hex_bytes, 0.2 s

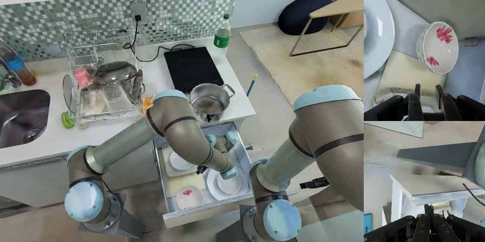R 550 906 258, -53 85 3, -81 -50 -32, 0. L 130 1186 418, -47 83 -30, -69 -56 -46, 28. Camera 949, 2 84 55, 100 -2 0

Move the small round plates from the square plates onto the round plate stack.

800800800800800800FEB7CA7FC78A7C47A08B1AE8
